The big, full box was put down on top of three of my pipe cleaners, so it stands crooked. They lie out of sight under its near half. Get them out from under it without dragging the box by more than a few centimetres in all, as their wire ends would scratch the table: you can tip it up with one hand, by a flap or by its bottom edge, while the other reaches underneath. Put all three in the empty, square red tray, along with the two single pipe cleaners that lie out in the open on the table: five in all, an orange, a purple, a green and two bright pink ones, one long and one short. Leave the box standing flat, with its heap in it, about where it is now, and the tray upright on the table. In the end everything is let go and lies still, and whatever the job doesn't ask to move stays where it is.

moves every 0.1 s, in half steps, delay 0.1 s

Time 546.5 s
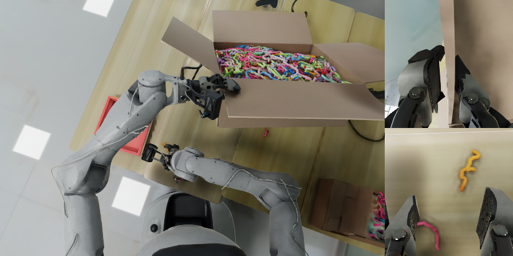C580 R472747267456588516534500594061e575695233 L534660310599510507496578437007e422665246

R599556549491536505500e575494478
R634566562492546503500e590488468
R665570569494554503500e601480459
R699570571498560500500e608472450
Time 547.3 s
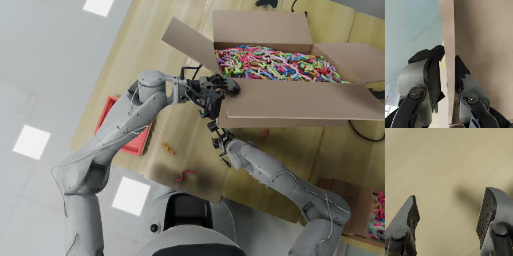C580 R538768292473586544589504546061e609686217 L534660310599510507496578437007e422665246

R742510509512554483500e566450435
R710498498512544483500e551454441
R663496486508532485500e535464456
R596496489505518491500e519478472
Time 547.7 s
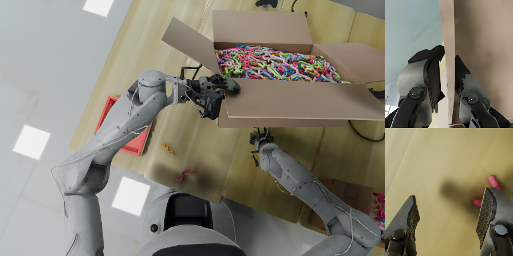C580 R583769295501583556599491511061e621677205 L534660310599510507496578437007e422665246

R537498492500508496500e507492489
R507502495
hold
hold
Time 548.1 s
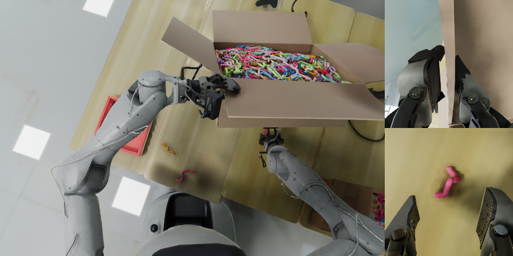C580 R592768294507582557599488505061e623675202 L534660310599510507496578437007e422665246

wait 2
R501514512500510500496
R503526525500520500500
R498534532500522502491
R496536532500522502493
R498522520500512500460
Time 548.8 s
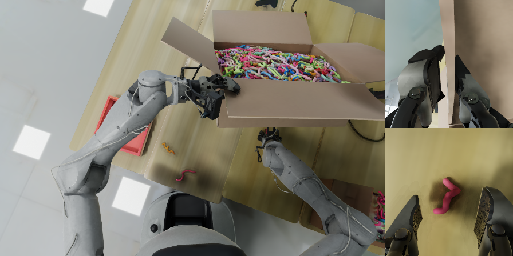C580 R593773298515582555599488491054e620679206 L534660310599510507496578437007e422665246

R495508507500502500460
R515470472500500500460
R531440439500500500479
R545426425500500498486
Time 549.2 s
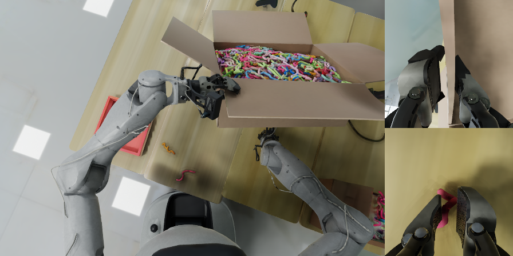C580 R593771296516582555599489489014e620679205 L534660310599510507496578437007e422665246

R545426423500500498487
R543426424500502500487
R545424425
R531454455
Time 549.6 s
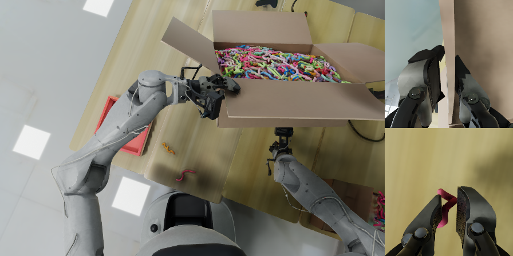C580 R600757281515582555599489488014e629666192 L534660310599510507496578437007e422665246

R516484486
hold
hold
hold
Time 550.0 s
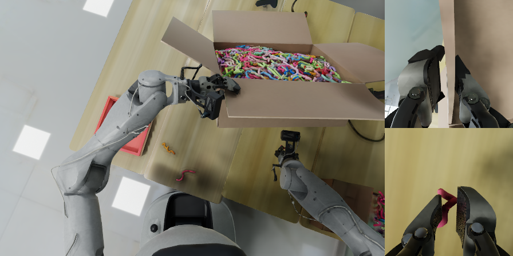C580 R603753277516582555599488488014e630661187 L534660310599510507496578437007e422665246

R490502503500498500490e500504504
R463512508500492504490e496514514
R426526518499486510490e491528529
R389534524498478516490e485540547
R352536529500470518490e475548562
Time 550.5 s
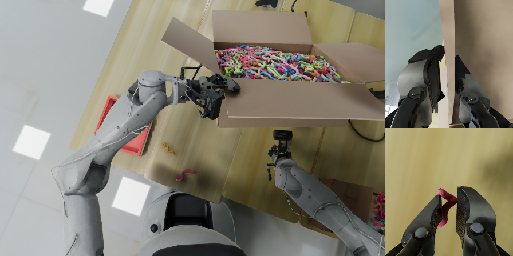C580 R593756279508583555600493495014e629664191 L534660310599510507496578437007e422665246

R323534530500464520490e465552577
R296530525500458520490e451552591
R279520517502452518490e438546602
R264510503504444517490e425538608
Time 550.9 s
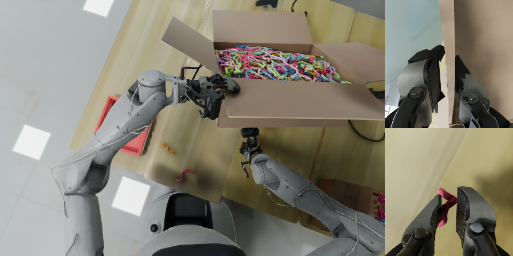C580 R556764283482583553597507521013e621674207 L534660310599510507496578437007e422665246

R264502487505440511490e413526611
R272496472507438507490e399512611
R285492458510434503490e392498604
R309490448512434497490e385484594
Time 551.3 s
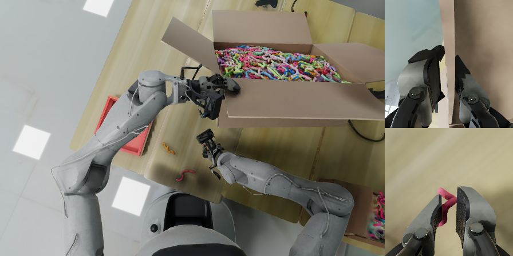C580 R510765279455579541579513560013e604678227 L534660310599510507496578437007e422665246

R336492441515438494490e382474583
R362496440515440490490e383464569
R390500443518444486490e389460556
R415502452518450486490e399458541
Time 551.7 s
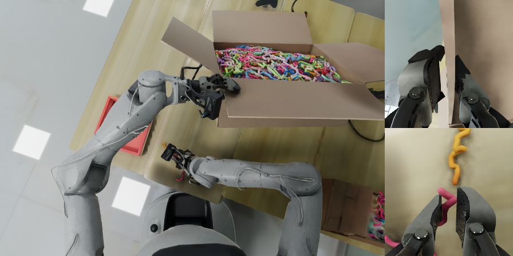C580 R479764266444579526546503588013e582674243 L534660310599510507496578437007e422665246

R436506461516456486490e412460528
R455506475515466488490e428466518
R470504482513476491490e446474512
R485502490509484495490e467482506
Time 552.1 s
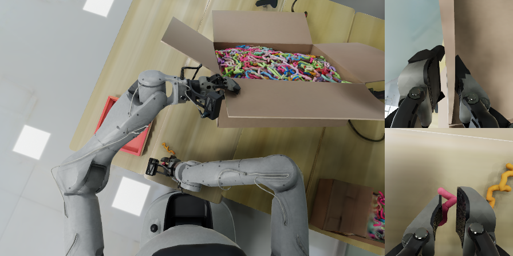C580 R467765258445581518520492598013e566667248 L534660310599510507496578437007e422665246

R494500499504492496490e486492502
R499500506
R499500506
R500500504
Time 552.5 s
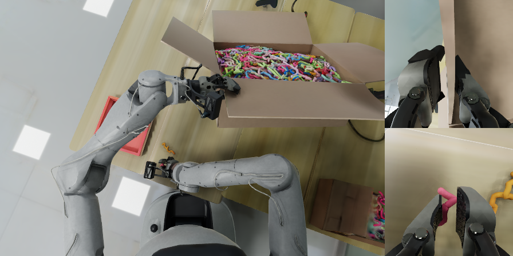C580 R465766257446582518515489598013e562666249 L534660310599510507496578437007e422665246

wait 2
R500520502
R500540500
R502552496
R502552496
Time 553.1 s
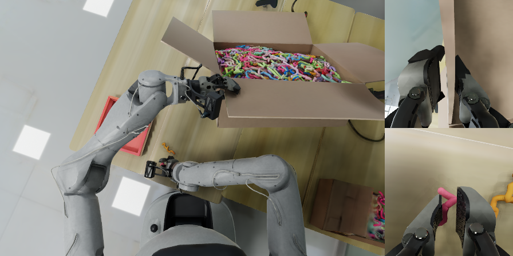C580 R465770258446582518515488598013e561668248 L534660310599510507496578437007e422665246

R500532498500502500520
R500512496500502500520
R498502498500500502516
hold
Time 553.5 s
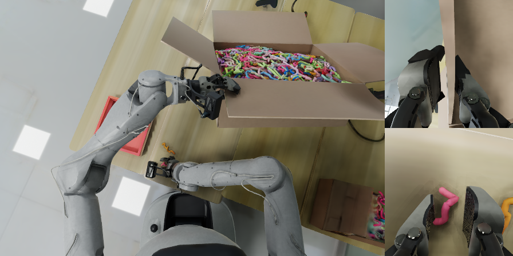C580 R465775258446582518515488598030e560672247 L534660310599510507496578437007e422665246

hold
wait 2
R510458497
R519416494
R533396496500500500516
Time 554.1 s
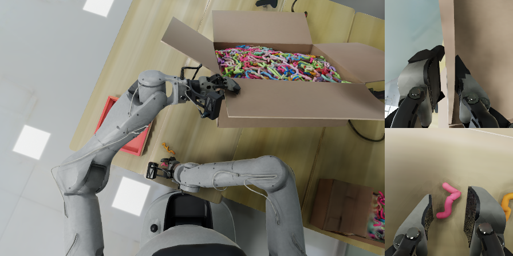C580 R467771256446582518515489598032e562669248 L534660310599510507496578437007e422665246

R547400493502500500516
R557406492502500500524
R559408491500500500516
R536442498500500500509
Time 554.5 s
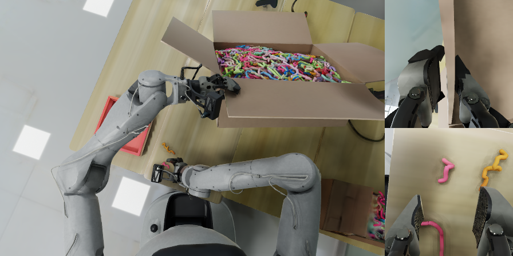C580 R476752254446582518515489598056e573655249 L534660310599510507496578437007e422665246

R510478501
hold
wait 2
R500500500500500502500e504502498
R499502506501502506500e510510497
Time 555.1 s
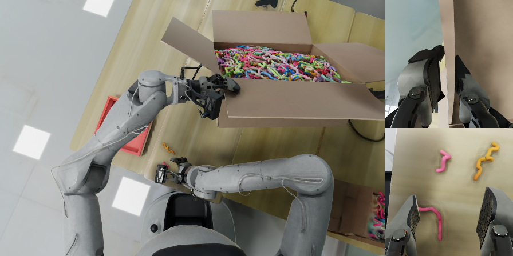C580 R479747254445582518515488598061e579651248 L534660310599510507496578437007e422665246

R498504514504502515500e521520494
R500510520504504521500e531532489
R509518525503504523500e540542484
R515522524507504527500e549548477
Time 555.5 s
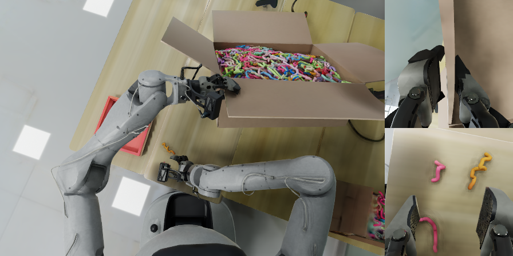C580 R478747257436574521517487598061e583655246 L534660310599510507496578437007e422665246

R528526519507506529500e554554470
R541532509507506529500e559556460
R552536500507504529500e564556453
R565542481507502527500e565556443
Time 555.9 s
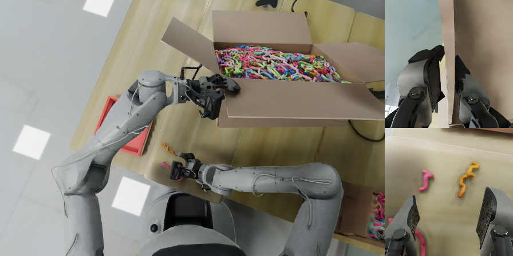C580 R482750261422556527522484596061e594665240 L534660310599510507496578437007e422665246

R578544465505502527500e566550435
R587544439503500525500e564544429
R596544420503496523500e563536423
R598540398500494522500e559530420
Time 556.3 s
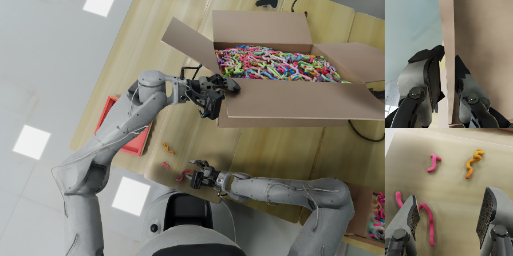C580 R496756252411536528523483596061e607674227 L534660310599510507496578437007e422665246

R602536385498492520500e556520418
R601526369496490518500e551510419
R600516362492490515500e547500421
R592504360490490515500e541494426
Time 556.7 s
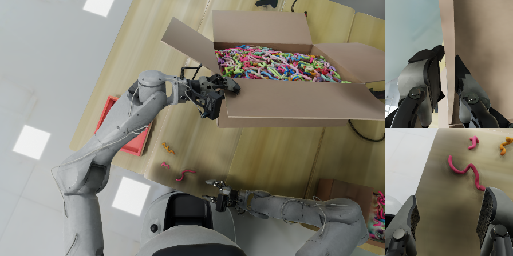C580 R515760227404521520517486598061e617678212 L534660310599510507496578437007e422665246

R586494365488490513500e534490433
R579488372487490511500e529486443
R567484389489492511500e522486450
R555484410489492509500e517488460
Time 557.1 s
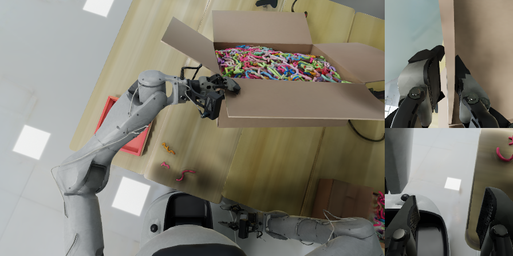C580 R530757201401511511510494599061e624676200 L534660310599510507496578437007e422665246

R540486432491494505500e511488471
R524490463e508492485
R512496483e503498492
R504498496
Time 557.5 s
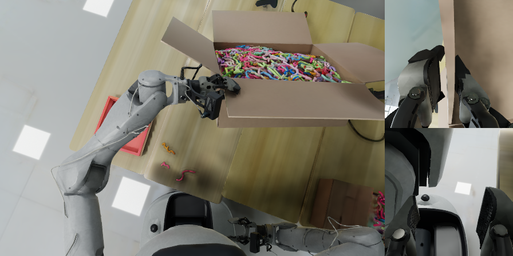C580 R537755189401509507507499600061e626674194 L534660310599510507496578437007e421665246

hold
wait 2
L499508490
L500514480502500500495
L499518474504500500495
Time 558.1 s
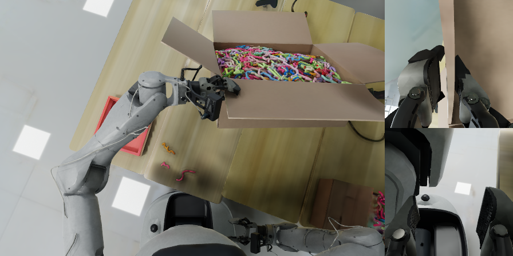C580 R538754189401509507507499600061e626674194 L534660309599510507496578438007e421666246

L499520474
L499520476504500500495
L499522476
L498522480504498500495
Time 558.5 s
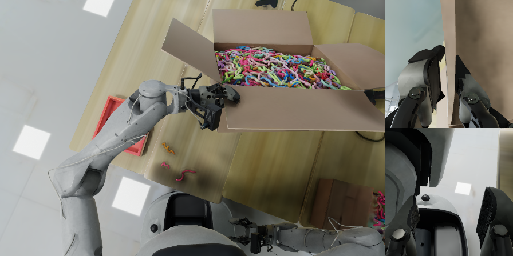C580 R538754189401508507507499600061e626674194 L534663304599510507497580440006e417669244

L498522480
L499524478504500502495
L499524476506500503495
L499526476506500503495
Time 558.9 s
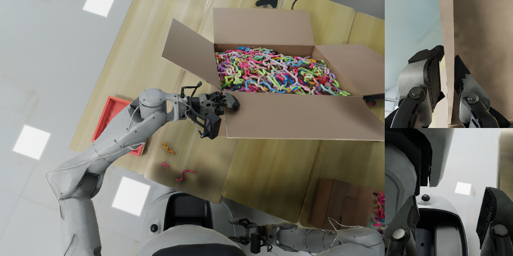C580 R538754189401508507507499600061e626674194 L534665299599509508497582443007e414672241

L499526476506498501495
L499526476506498501495
L500520486e487500494
L500520486504500502495e489500495
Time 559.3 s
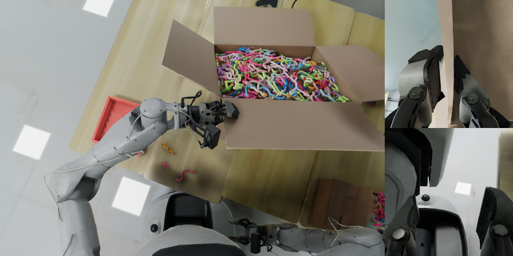C580 R538754189401508507507499600061e626674194 L534668294599508508498585447007e411674239

L498524482506500503495
L499526478506498503495
L499526478506498503495
L499526478506500503495
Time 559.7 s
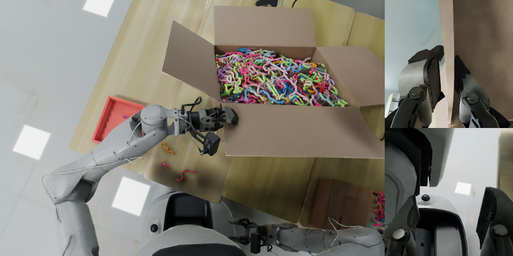C580 R538754189401508507507499600061e626674194 L535671290599508509497587450007e409675238

L498526480506500501495
L500520486
L500522486502498502495
L500526482504498502495
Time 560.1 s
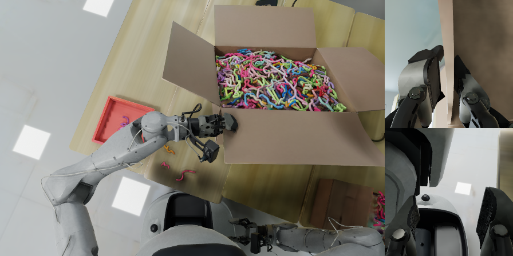C580 R538754189401508507507499600061e626674194 L535674286599508509497589454007e407677236

L499528478506498501495
L498528480506500501495
L498528480506500503495
L498528480506498503495
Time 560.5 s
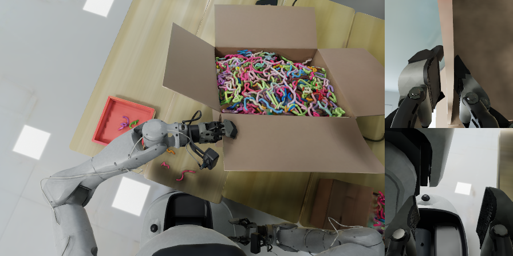C580 R538754189401508507507499600061e626674194 L535678281599508509497591458007e405679233

L500522486
L499522488504498500495
L498526486
L498528482504500502495
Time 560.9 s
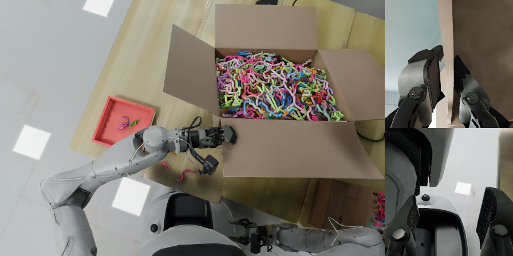C580 R538754189401508507507499600061e626674194 L535681277599507510497592461007e404680232

L498530482506500503495
L498530482506498501495
L498530480506498501495
L499522488
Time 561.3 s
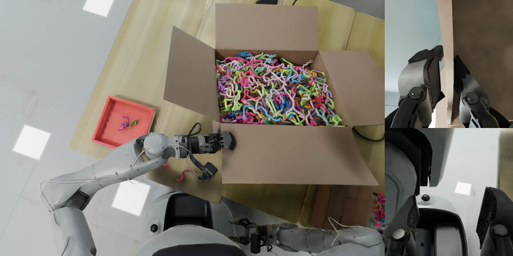C580 R538754189401508507507499600061e626674194 L535685273599507510497594466007e402682230

L499522490504498502495
L500526486506498503495
L498530482506498503495
L498530484506498501495
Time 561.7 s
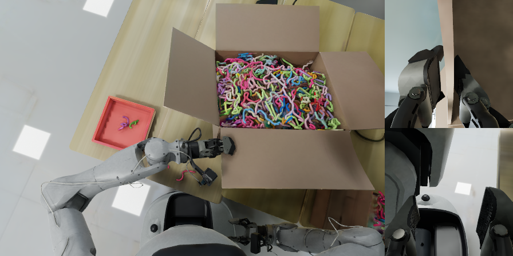C580 R538754189401508507507499600061e626674194 L535688270599507510496595469007e401683228

L498528484506498501495
L498528484506498501495
L499522490
L499522490502498502495
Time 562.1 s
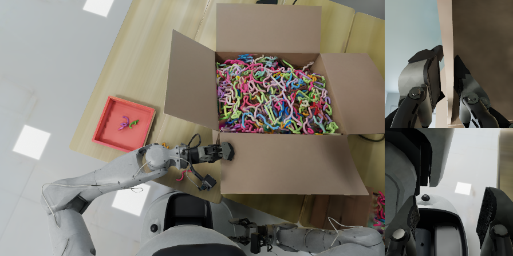C580 R538754189401508507507499600061e626674194 L535693266599506510497596474007e400684226

L499526488504498502495
L498530484506498501495
L498530484506498501495
L498530484506498501495
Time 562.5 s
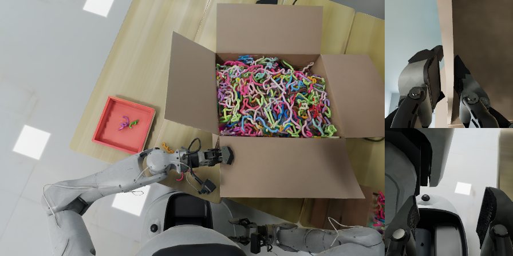C580 R538754189401508507507499600061e626674194 L535697263599506511497597477006e400686224

L498528486506498501495
L499520490
L499522492504498500495
L499526490506498501495
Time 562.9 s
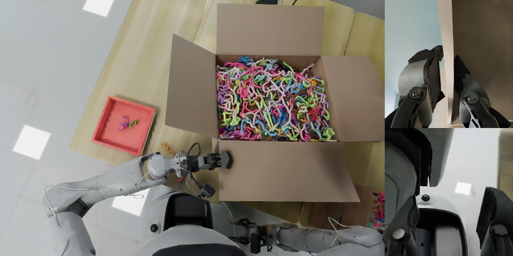C580 R538754189401508507507499600061e626674194 L535701260599506511497598481006e399687223

L498530486506500503495
L498530486506498503495
L500530486506498501495
L500528486506498501495
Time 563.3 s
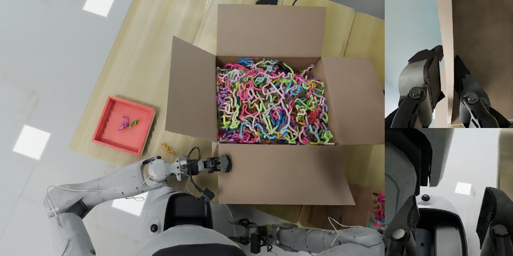C580 R538754189401508507507499600061e626674194 L535706256599506511496599486006e399689221

L499520492
L499520492504498500495
L499526490506498499495
L500530486506500501495
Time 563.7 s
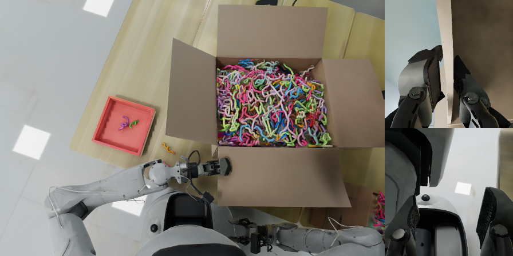C580 R538754189401508507507499600061e626674194 L535710254599505512496599489007e399690220

L501530488504500500495
L501528488506498501495
L502528486506498501495
L501522490
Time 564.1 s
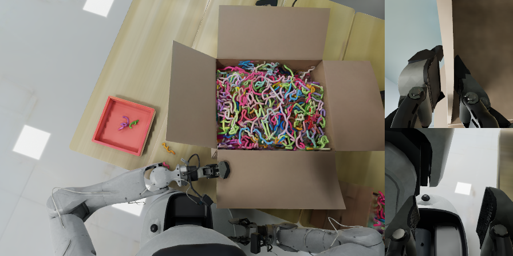C580 R538754189401508507507499600061e626674194 L535715251599505512495600494007e399692218

L501522490504498498495
L501524488506498499495
L502528486506500501495
L501528488506500501495
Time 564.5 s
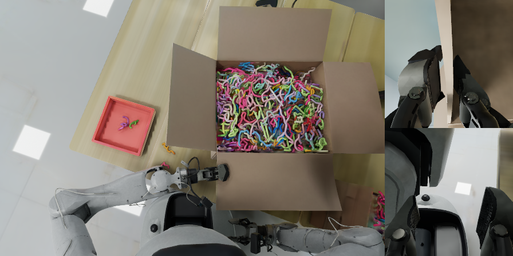C580 R538754189401508507507499600061e626674194 L535720249599505512496600498007e400693217

L502528486506498499495
L502526486506498499494
L501520490
L501520490504500500494
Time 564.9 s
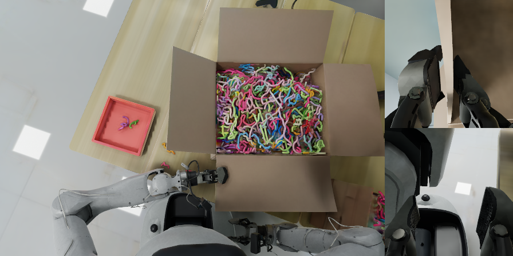C580 R538754189401508507507499600061e626674194 L535725247599504513495600502007e401695215

L501524488506500499494
L501520488
L503516490502500500494
L503518488504500500494
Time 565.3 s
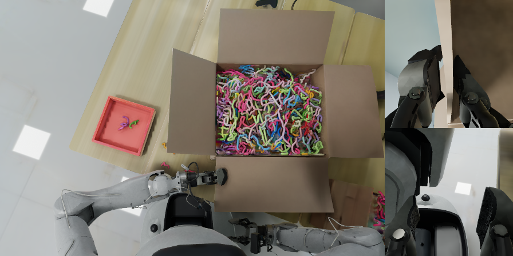C580 R538754189401508507507499600061e626674194 L535729245599503513496600505007e402696215

L501518490
L501518490
L501516490498500504540
L499516490498500504540
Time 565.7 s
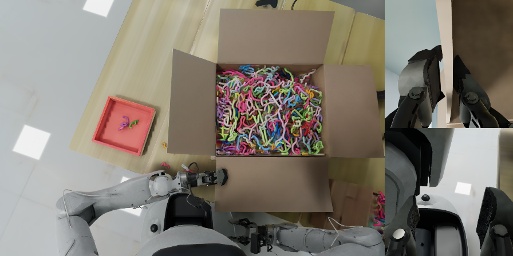C580 R538754189401508507507499600061e626674194 L535729245599502513497600508011e402697214

L499514490498500502540
L499514492500500502527
L499514494500500504514
L498508496498500502505
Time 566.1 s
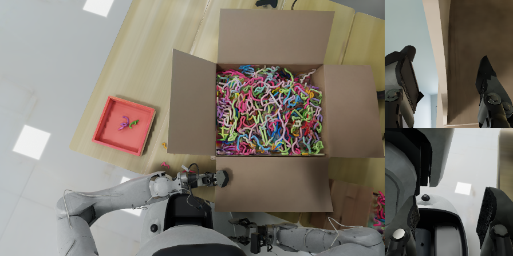C580 R538754189401508507507499600061e626674194 L535730244599502513497600508059e402697214

L498504498
L498504498
hold
L488500499
